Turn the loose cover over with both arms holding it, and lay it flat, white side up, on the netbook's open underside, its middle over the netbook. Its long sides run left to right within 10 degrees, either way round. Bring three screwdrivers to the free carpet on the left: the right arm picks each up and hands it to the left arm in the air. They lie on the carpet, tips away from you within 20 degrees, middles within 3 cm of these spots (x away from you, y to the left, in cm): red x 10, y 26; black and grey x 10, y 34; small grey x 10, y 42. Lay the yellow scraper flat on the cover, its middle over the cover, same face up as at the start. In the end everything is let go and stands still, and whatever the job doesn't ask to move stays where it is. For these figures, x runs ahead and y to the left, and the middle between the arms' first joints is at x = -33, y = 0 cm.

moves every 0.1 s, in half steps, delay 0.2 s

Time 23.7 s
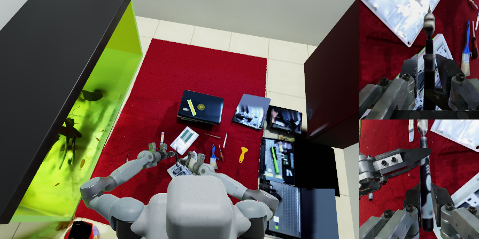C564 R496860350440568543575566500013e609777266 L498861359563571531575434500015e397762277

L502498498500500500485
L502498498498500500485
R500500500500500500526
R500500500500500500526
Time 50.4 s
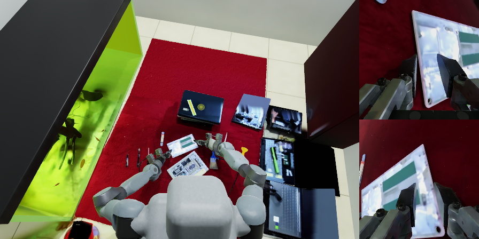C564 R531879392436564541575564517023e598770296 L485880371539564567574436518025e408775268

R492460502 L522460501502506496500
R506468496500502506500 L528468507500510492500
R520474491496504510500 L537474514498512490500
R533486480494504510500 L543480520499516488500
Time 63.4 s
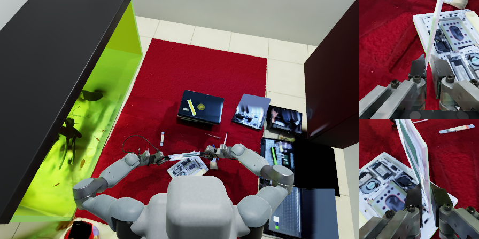C564 R532856354418557508511502599009e624752291 L488859349579557523530497405007e391756276

R489488488540478500500 L514482495538528504500
R491492488540478498500 L514484495538528504500
R493498486540478496495 L510490496540526508490
R500502490540480494500 L506496498541524510495
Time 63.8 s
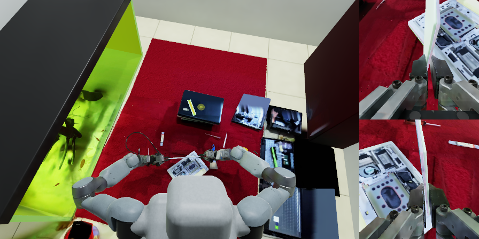C564 R530856351418556510493473596005e625752289 L488858348580555522508526404005e390754276

R501508484540478492496 L504502492539524510495
R501512484538478492495e505508480 L504504494537524510494e502506490
R501514482538478492500e505510480 L504506492537524510500
R503514488538480492500 L504508496537524510500
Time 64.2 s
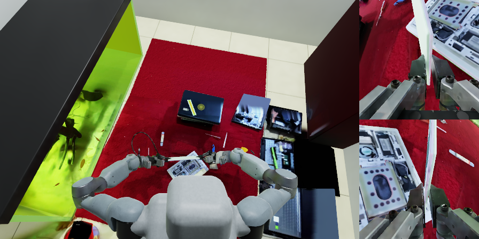C564 R530857350419557514476447581008e626752287 L488860347579557524487553416009e390754276

R505518488536480490500 L504510494537524510500
R506520490536478490500 L504512494535524510500
R506522490536476490500 L504516494533524511500
R504524492534476490500 L504518498533524511495
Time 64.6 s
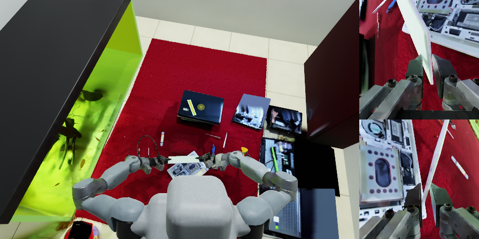C564 R530861348420558518461428558013e626753285 L488863346577558526467571438014e390755275

R504526494532478491500 L502518500531522511494
R504526496530478491495 L502518502531522511493
R504526494530478491495 L504518500529522511493
R504524496530478491494 L504516500526522509490
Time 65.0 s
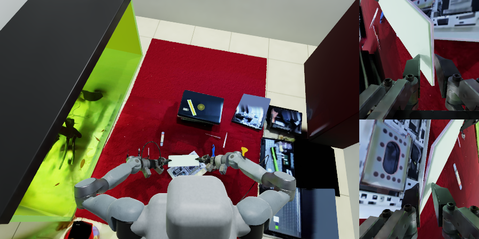C564 R531865348421559519448420531017e625754285 L488867346576559527451579463018e392757276

R502522498524482493494e491500516 L504516500522518507490
R500520500520486493493 L504518500518516507490
R502518498518486495493 L506516498514514505490
R500516500514488497490 L506514498512510501490
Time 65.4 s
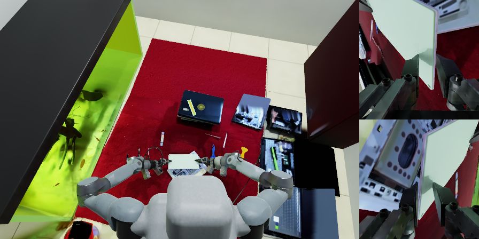C564 R531871347423560520440420509020e623755287 L487872346575560527441580485020e393758278

R500514500512490497490 L504512498510508502490
R500512500510492498490 L504510498510508502490
R500508498506496500490 L506506498506506500490
R500506498 L506504500
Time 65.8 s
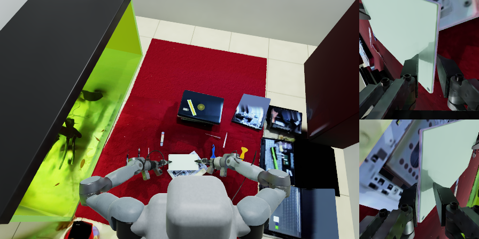C564 R531874348423560520438421497020e621756289 L487875346575560528438579496021e395759279

R500504498 L506502500
L506500498
L506498498
L506496498
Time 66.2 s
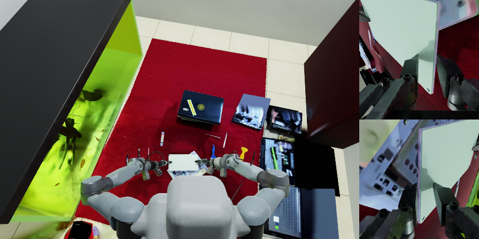C564 R531875348423560520438422496020e621757289 L487876346575560527438579497020e396760280

L506496498
L506496500
L506496500
L504496500
L504496500
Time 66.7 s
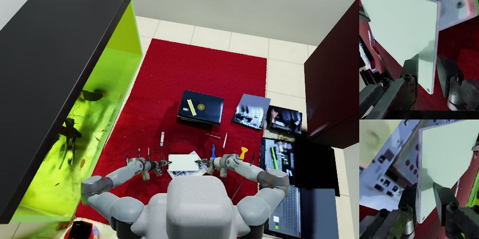C564 R532875347423560520438421496020e621757289 L487876346575560527438579497020e396760280

L504498500
L504498500
L504498500
L504498500
L504498500
L504498500
R498500500500500500506 L504498500500500500506
L504498500
R498502500500500500508 L504498500500500498508
L504498502
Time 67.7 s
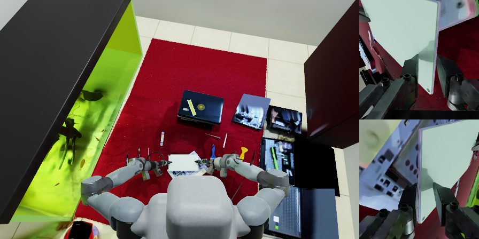C564 R532875347422560520438421496020e621757289 L487876346575560527438579497021e396760280

R498500500500500500514 L506498502498500498514
L506498500
L500498504
R508502504500500498493 L488502507502498502493
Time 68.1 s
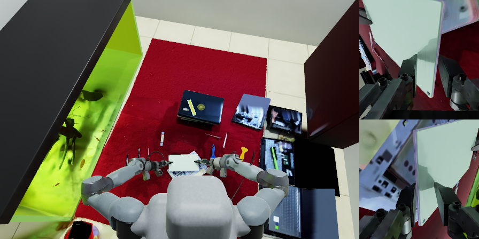C564 R530874347422559519439421495031e620757289 L490875345577559526440580497031e396760280

R510502504500500498492 L486500507500498502493
R512502503500500498494 L488500501500500502495
R518502503 L486500501
R524500503 L480500499
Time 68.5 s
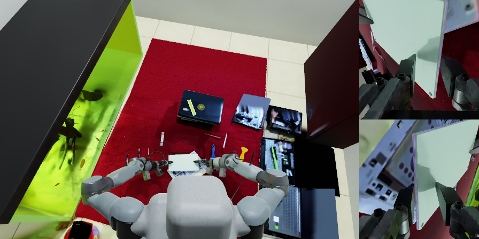C564 R530874347422559519439421496026e620757289 L489875346576559526439579497027e396760280

R530500505 L470502499
R532500505 L466504498
R538488504 L458490496
R544476504 L452474496
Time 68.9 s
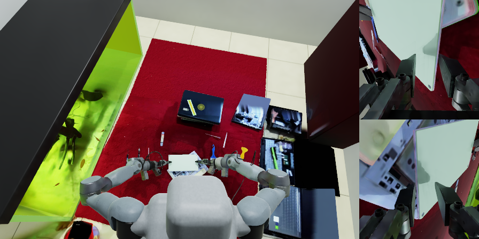C564 R534874347422559519439421495025e622755288 L485874346576559527440580498027e393757279

R562462507500504494500 L443454479500500506500
R574456507497506488500 L442440461501500512500
R599466512497514474506 L443438429501502520500
R611478515496518464506 L450440402501504524500
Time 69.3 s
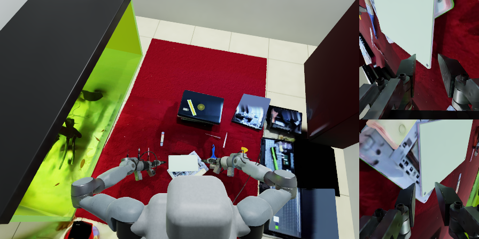C564 R548869348426564520434424498025e629748285 L472867342573563527435576497027e385748274

R613484511494520462508 L455446388499506524500
R615488513494520460505 L459450388499504524500
R617492513494520458506e527468467 L472462417499504518500
R619490515496522458500e519478471 L487474439498504510500
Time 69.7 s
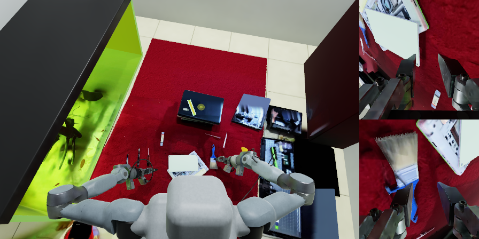C564 R574867350452584526416448513034e638737279 L459856324559576527421561499027e375730264

R619492513496522458506 L495488472
R621494509494522458500 L497498484
R615494513494520460506 L500502494
R613494515494520460500 L496504496
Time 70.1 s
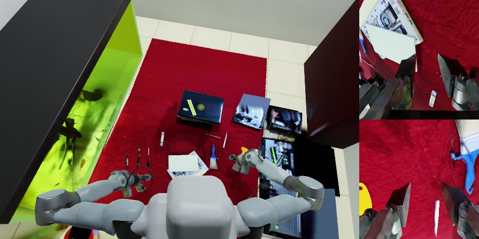C564 R600867352486595527407478529040e641733275 L458852317557578526419558501027e372723259

R583496514497514472500 L496504496
R553496512499510482500 L496504496
R528498507500506490500 L496502496
R506498506e498508494 L496502498
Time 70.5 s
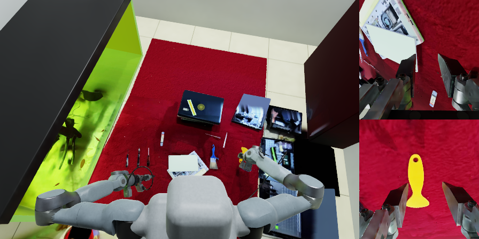C564 R618866353510596524408499540044e641733276 L458852317556578526419558501027e372723259

R500498504e500508494
hold
hold
hold
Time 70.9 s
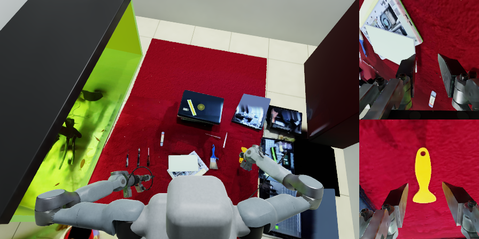C564 R619866354511596524409500541044e640734276 L458853316556579526419558500027e372722259

hold
R502518506
R504534508
R506560510
R513576511
R512564507
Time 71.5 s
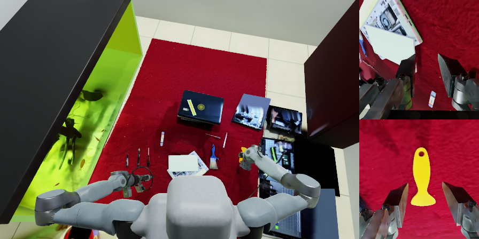C564 R619872356511596525408500540044e638738279 L457853316556579526419558500027e372722259

R514542505
R510524504
R504516502
R502510500
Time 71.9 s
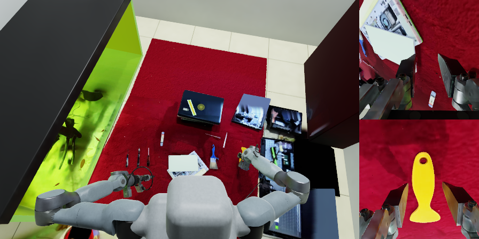C564 R620882358511596524409500541044e634743282 L457853316556579526419558500027e372722259

R502508498
R502506498
R500504496
R500504496
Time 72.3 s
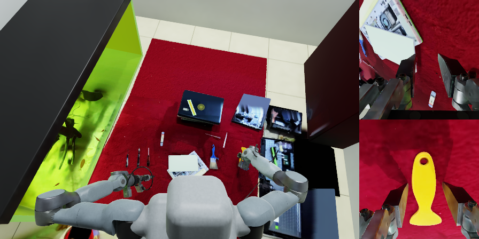C564 R620883358511596525409500541044e633744283 L457853316556579526419558500027e372722259

R500504496
R500504496
R500504496
R500504496
R500504496
R500504496
R500504496
R500504496
R500504496
R500504496
R500504496
R500506496
R500506496500498500460
R500506496500498500460
R504506490498500500467
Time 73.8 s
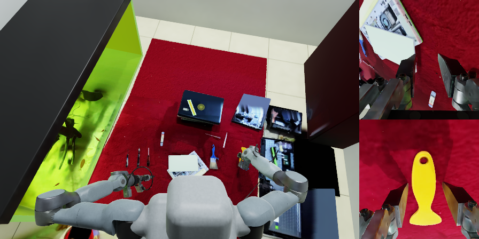C564 R620883359511596525408500540033e633744283 L457853316556579526419558500027e372722259

R502502492498500500471
R502500492500500500471
R502502492500500500471
R502490494
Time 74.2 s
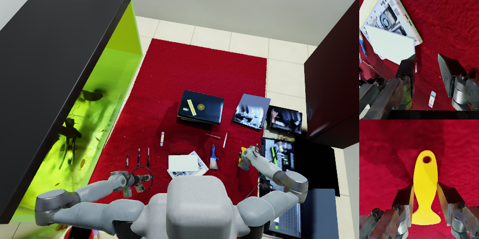C564 R620883359511596525408500540029e633744283 L457853316556579526419558500027e372722259

R500480496
R500472498
R496468502
R496478504
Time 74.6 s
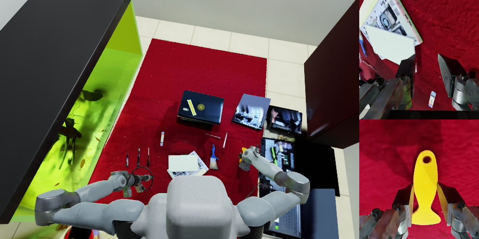C564 R621880357511596525408500540029e634743282 L457853316556579526419558500027e372722259

R496490504
R498496502
hold
hold
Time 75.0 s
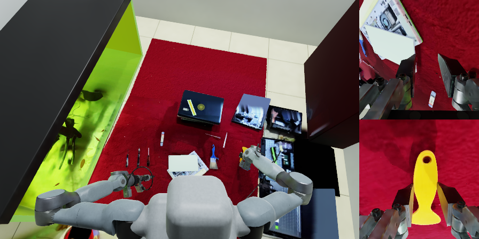C564 R621878358511596525408500540029e636741281 L457853316556579526419558500027e372722259

R488490501
R478482497
R446474494500502500490
R422468492
R385470489500502504490
R369474486500504504490
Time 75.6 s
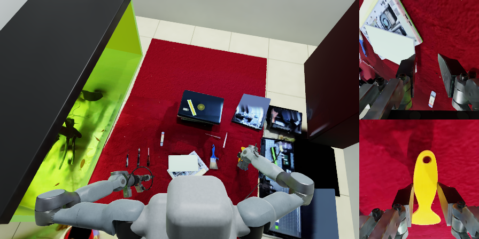C564 R613873356513596524409502542029e636741281 L457853316556579526419558500027e372722259

R359482484500504502490
R359488480500504502490
R359494478e457556518
R363498478500504502490e449560516
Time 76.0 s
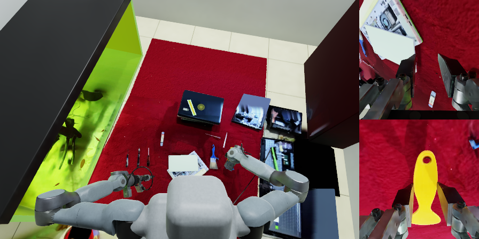C564 R587869353514596524411501546029e631746284 L457853316556579526419558500027e372722259

R363502478500506504490
R363502480500504502490
R369500480500504500490
R367502478500504502490
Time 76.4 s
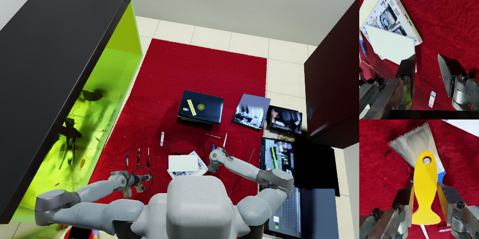C564 R560868349514596524413501549029e619757290 L457853316556579526419558500027e372722259

R373506478500504500490
R373506478498504500490
R373508480498504500490
R379510481500506500490
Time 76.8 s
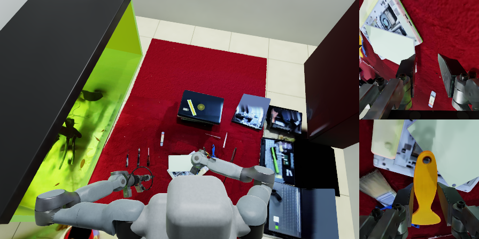C564 R533868345514596523415500552029e602767296 L457853316556579526419558500027e372722259

R395520483
R413530484500502498490e415514520
R450534490e439506517
R470530497
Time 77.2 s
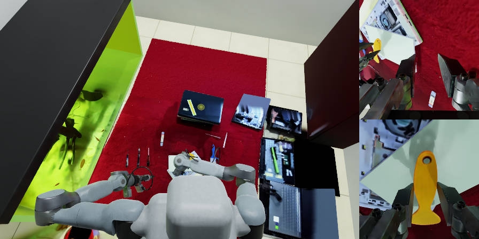C564 R510871341514596522416500555029e584773300 L457853316556579526419558500027e372722259

R494522500
R498514498
R500508498
Re498494508
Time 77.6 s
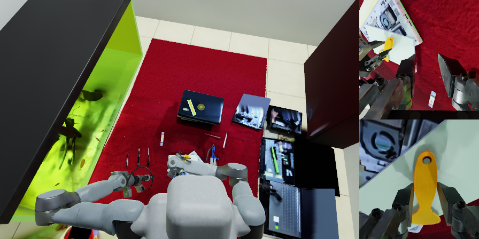C564 R506875341515596523416500555029e577774302 L457853316556579526419558500027e372722259

Re500494508
hold
R500500502500502500517
R500500502500502500517
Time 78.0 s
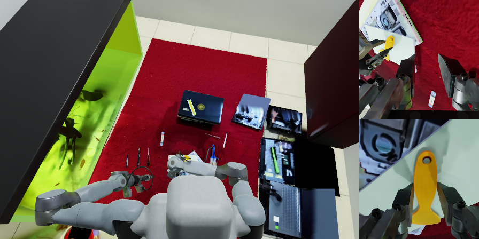C564 R506875341515596522416500555029e577773302 L457853316556579526419558500027e372722259

R500500500500500500514
R500500500500500500505
hold
hold
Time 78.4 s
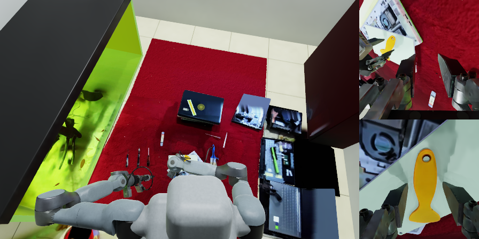C564 R506875341515596522417500555045e577773302 L457853316556579526419558500027e372722259

hold
R498490498
R498480496
R505462486500494502500
R519452479500490500500
R547448468500482500500
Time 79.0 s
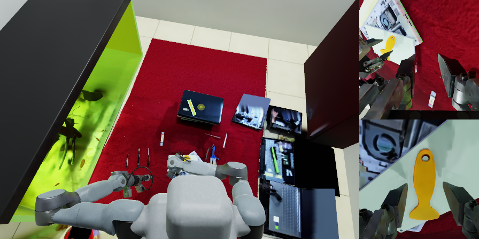C564 R506872340515596522416500554045e581771303 L457853316556579526419558500027e372722259

R564446459500472502500e599452512
R596454450500464500500e622436504
R606456447502458502500
R611462441500458500500
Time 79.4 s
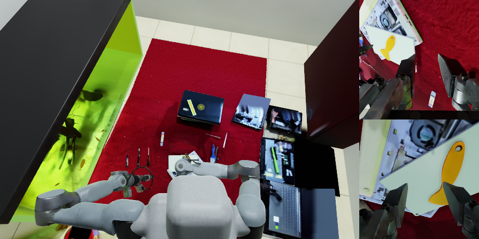C564 R520862333511596525408500538045e598763302 L457853316556579526419558500027e372722259

R609462439500460500500
R596464446500464502500
R588468450498468500500
R558476465498478500500
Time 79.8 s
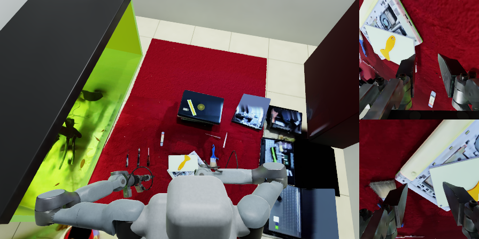C564 R543855322503596527401500511045e621749296 L457853316556579526419558500027e372722259

R537484476500488500500
R514492489500494502500
R506498494
hold
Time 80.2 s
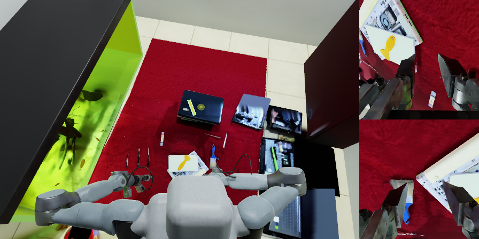C564 R552852317500596527400500500045e632740289 L457853316556579526419558500027e372722259

hold
hold
hold
hold
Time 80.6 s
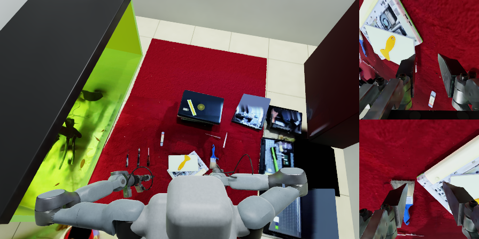C564 R552852317500596527400500500045e632740289 L457853316556579526419558500027e372722259

hold
hold
hold
hold
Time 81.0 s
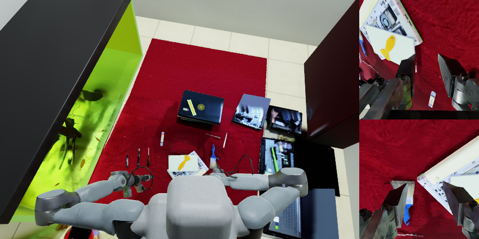C564 R552852317500596527400500500045e633740289 L457853316556579526419558500027e372722259

hold
hold
hold
hold
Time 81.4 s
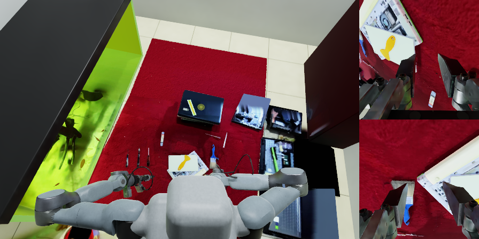C564 R552852317500596527400500499045e633740289 L457853316556579526419558500027e372722259

done
